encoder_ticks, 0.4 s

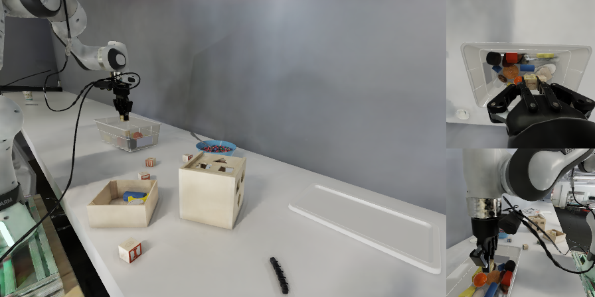R joints 30 15 8 -106 -3 120 31, 493 377 134, -1 -1 -100, -16 99 -1, 30. Camera 59 -748 357, 68 66 -32, 70 -71 4
2395,2224,2136,846,2009,3419,2406,30

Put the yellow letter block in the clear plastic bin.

2432,2303,2144,902,1994,3446,2474,0
